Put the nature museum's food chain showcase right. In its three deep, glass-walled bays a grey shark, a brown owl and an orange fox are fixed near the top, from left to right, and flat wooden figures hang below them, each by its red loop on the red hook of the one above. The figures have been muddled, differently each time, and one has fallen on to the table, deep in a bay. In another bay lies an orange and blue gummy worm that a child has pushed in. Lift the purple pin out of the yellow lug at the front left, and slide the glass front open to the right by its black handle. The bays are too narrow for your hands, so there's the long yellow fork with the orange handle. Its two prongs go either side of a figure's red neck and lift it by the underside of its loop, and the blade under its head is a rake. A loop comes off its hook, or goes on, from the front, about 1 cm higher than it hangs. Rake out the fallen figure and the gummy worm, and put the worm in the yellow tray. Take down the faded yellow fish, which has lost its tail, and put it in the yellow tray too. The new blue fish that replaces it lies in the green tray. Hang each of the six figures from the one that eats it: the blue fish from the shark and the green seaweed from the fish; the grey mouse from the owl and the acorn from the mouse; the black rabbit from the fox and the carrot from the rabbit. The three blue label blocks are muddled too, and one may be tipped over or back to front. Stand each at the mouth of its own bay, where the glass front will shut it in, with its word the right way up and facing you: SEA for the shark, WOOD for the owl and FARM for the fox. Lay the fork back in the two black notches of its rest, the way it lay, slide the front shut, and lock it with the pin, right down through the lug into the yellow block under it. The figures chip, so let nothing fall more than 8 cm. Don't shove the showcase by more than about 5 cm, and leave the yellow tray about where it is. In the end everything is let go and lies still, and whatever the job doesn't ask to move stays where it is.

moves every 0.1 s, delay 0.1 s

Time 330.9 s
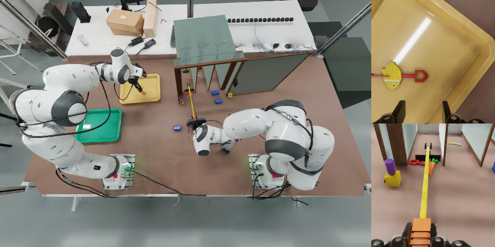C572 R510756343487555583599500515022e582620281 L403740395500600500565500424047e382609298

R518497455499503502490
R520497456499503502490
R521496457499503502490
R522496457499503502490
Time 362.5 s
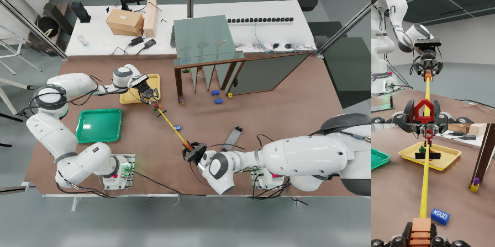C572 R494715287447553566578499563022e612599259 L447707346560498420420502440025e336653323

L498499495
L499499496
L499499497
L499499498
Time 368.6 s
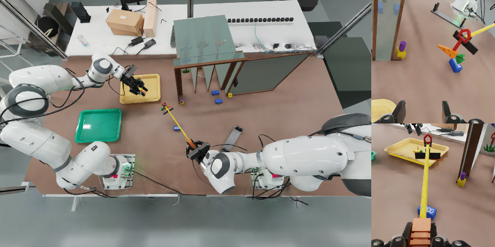C572 R503719291455554571584497555022e614599258 L422725378568564466487465407046e342621304

R551500510500511504490 L486507506502486516500
R555501511500512504490 L487508508502486517500
R543500508500509503490 L489506505501489513500
R543500508500509503490 L489506505502489514500
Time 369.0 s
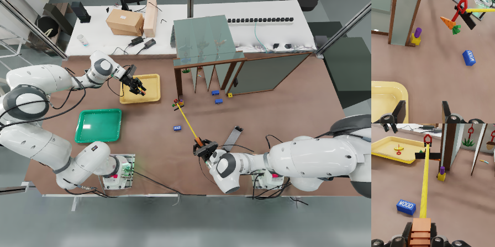C572 R516721295463554576589497546022e618598257 L420727381563573473501465406046e347616301

R545500509500510504490 L487506507502488515500
R551502511500511504490 L485508509503487517500
R541500508501509504490 L486506505502490515500
R543500509501509504490 L484506505502490516500
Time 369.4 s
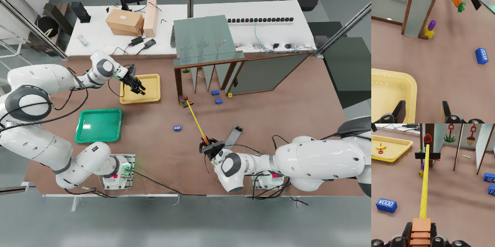C572 R525723297469554578592497538022e621597256 L419729383558579478512466407046e351614300

R545500510501510504490 L482507506503489517500
R550501511500511504490 L480508508503488518500
R540499509500509504490 L483506505503491515500
R542499510501509504490 L483505505503490515500
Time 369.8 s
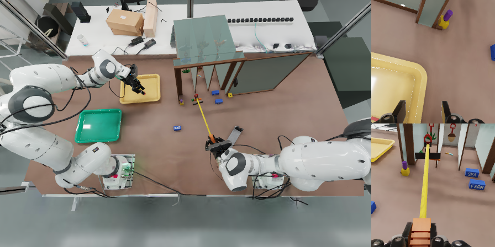C572 R536725300477554581596497529022e625596255 L416731385549585484523469408046e355612298

R545499512501510504490 L482506507503489516500
R551501513501512504490 L480507509503488518500
R540500510500509504490 L484504506503491514500
R540500513500509504490 L484503507503490515500
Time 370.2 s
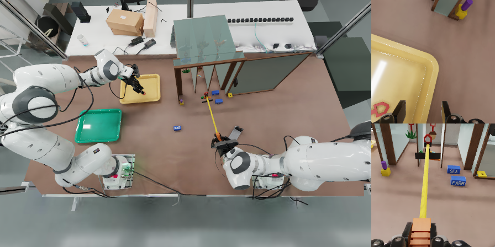C572 R547727303485554583598497520022e629596254 L413734388539591488534473410046e359611298

R542500516501510504490 L481504509504488517500
R542500517501510504490 L481504509504488517500
R532499524501508504490 L480505511504486519500
R520498531500505504490 L479505513505485521500
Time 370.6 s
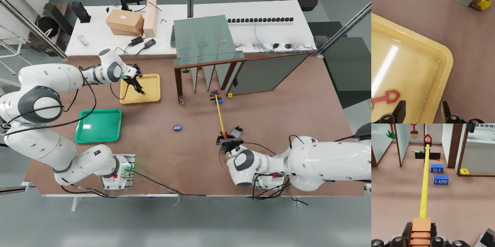C572 R558728308493554584599497510022e631596253 L410737390525597493547481414046e363610299

R510496536500503504490 L479505515505484521500
R502496535500500504490 L482502515505485519500
R498497530500498504490 L484500515505487516500
R495497519500498504490 L488497512504490511500
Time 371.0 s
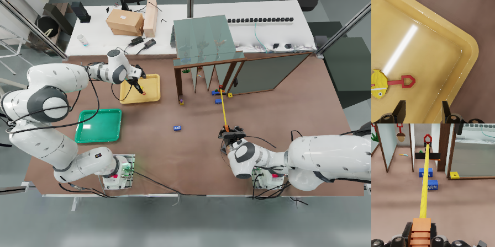C572 R562728319497553585600497505022e632596255 L406741393505600498560495420046e367611300

R494498515500497504490 L490496508502494506500
R493499513500497503490 L492495505501496503500
R493500513500497503490 L491496504501497502500
R493501513500498503490 L492496503501497502500
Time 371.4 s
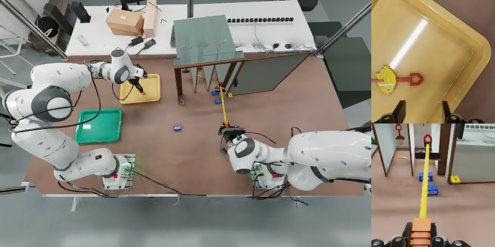C572 R561727322496553585600498506022e632596256 L405741395502600499563498422046e369611301

R493502512499497503490 L493496502501497502500
R493503511499497503490 L495496502
R493504511499498502490 L497496501
R494504510 L499496500
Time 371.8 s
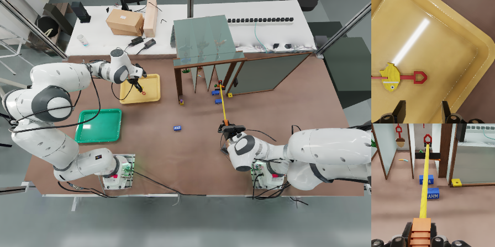C572 R561726326496553585600499506022e632596256 L403740396501600500565499424046e369611301

R493505507499497502490 L499497498
R493506504499497501490 L499498498
R494506503499497501490 L499499498
R494506502499497501490 L499500498
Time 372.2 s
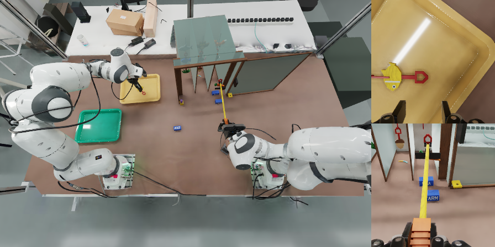C572 R561726327496553585600499505022e632596256 L403740396500600500565500424046e370611301

R494506502499497501490 L499501498
R496506502 L499501498
R497505501 L500501498
R498504500 L500501498
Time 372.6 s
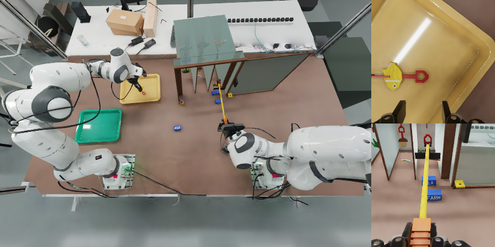C572 R560727328494553585600499508022e632596257 L403739396500600500565500424046e370611300

R498502500
hold
hold
hold
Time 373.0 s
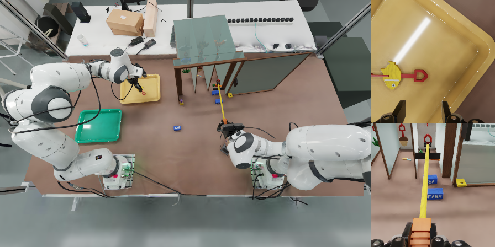C572 R559728328493553584600500508022e630596258 L403740395500600500565500424046e370610300

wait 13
R500499502
R500499504
R499499507
R499499509
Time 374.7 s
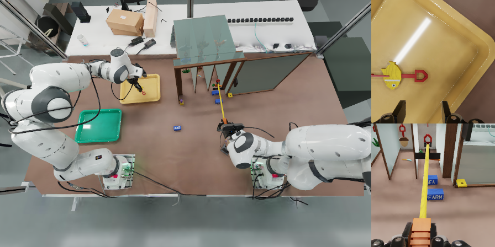C572 R559728328493553584600500508022e630596258 L403740395500600500565500424046e370610300

R498500508
R497500509
R497501509
R497502509
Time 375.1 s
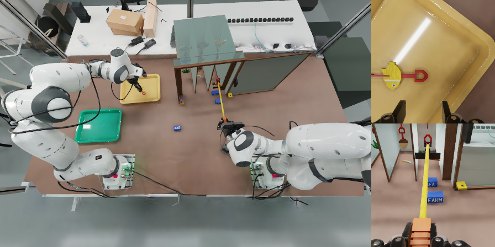C572 R559727331493553585600500508022e630596258 L403740395500600500565500424046e370610300

R497503509
R496503509
R496504509
R496505510
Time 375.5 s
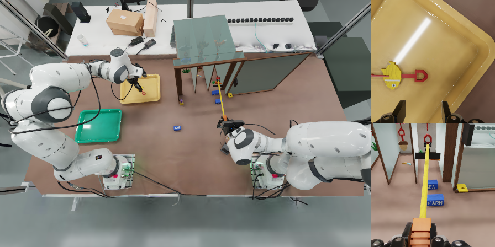C572 R559726333493552585600501508022e630596259 L403740395500600500565500424046e370610300

R496506510
R496506510
R495507510
R495507510
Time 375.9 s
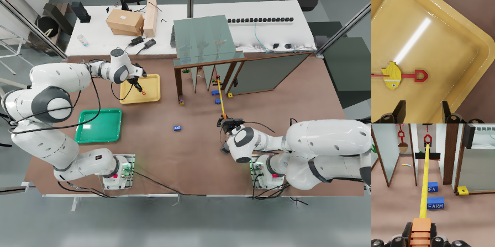C572 R559725335492552585600501508022e630596259 L403740395500600500565500424046e370610300

R495508510
R495508510
R495508511
R495508510
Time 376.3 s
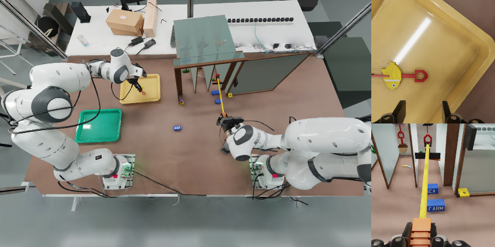C572 R558725338492552585600501508022e629596260 L403740395500600500565500424046e370610300

R495508510
R495508511
R495507510
R495507511
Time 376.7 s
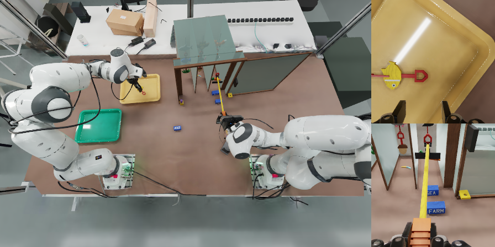C572 R558726340492552585600501508022e628596261 L403740395500600500565500424046e370610300

R495507511
R495508510
R495508510
R495508511
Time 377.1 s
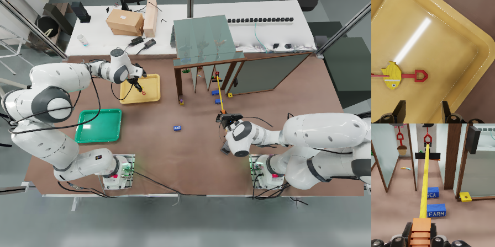C572 R558725343492552585600501508022e627596262 L403740395500600500565500424046e370610300

R495508510
R495507511
R495507511
R495507510
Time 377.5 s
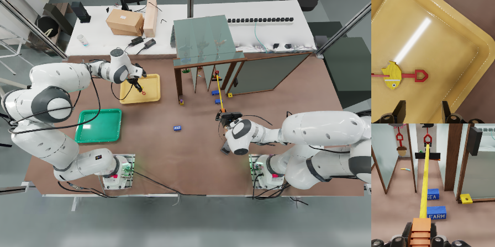C572 R557725345493552585600501508022e627596263 L403740395500600500565500424046e370610300

R495508511
R495508511
R495508511
R495508511
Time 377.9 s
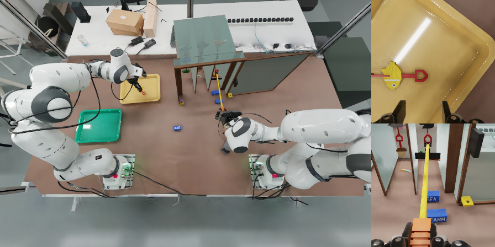C572 R557725348493552585600501508022e626597265 L403740395500600500565500424046e370610300

R496508511
R496508510
R496508511
R497507511
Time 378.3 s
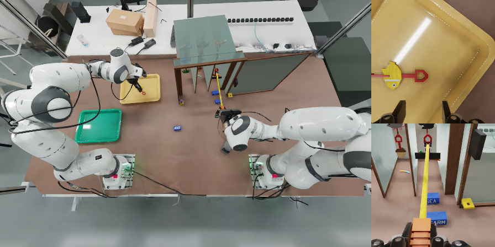C572 R557726350493552585600501508022e625597266 L403740395500600500565500424046e370610300

R497507511
R497507511499499499490
R497508511
R497508510
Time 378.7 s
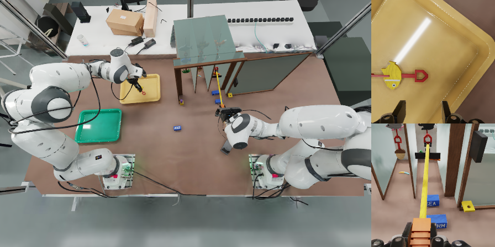C572 R557725353492552585600501509022e624597267 L403740395500600500565500424046e370610300

R497508510
R497508511
R497508510499499499490
R497508511
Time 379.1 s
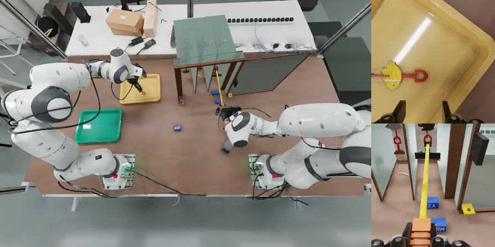C572 R558725356492552585600501509022e624597267 L403739395500600500565500424046e370610300

R497508511
R497508510
R497508511
R497508511499499500490
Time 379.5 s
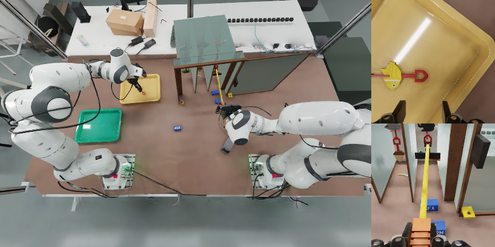C572 R558725358492552585600500510022e624597268 L403739395500600500565500424046e370610300

R497508511
R497508511
R497508511
R496508510
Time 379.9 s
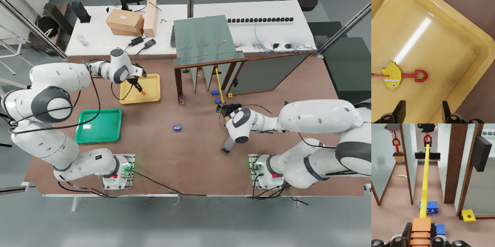C572 R559726361491552585599500511022e623598269 L403740395500600500565500424046e370610300

R496508511
R496508511498499500490
R496508511
R497508511
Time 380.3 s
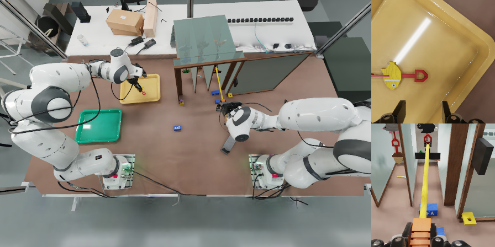C572 R559726363490552585599500511022e623598270 L403740395500600500565500424046e370610300

R497508512
R497508511
R496508508
R495508505
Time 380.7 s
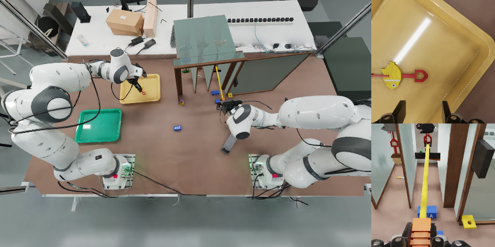C572 R559726366490552585599500512022e623598271 L403740395500600500565500424046e370610300

R495508503
R495507503
R495507503
R495506503
